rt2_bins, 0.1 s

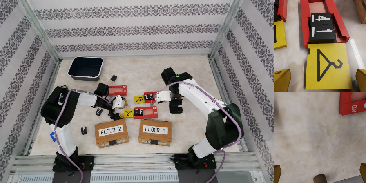R 281 -228 122, 20 -16 -97, 98 -3 21, 93. L 285 53 20, -7 -82 -57, -99 11 -3, 77. Camera -167 -41 893, 56 2 -83, -1 -100 -3

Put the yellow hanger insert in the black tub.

0 129 137 127 141 132 132 0 128 128 128 128 128 128 47
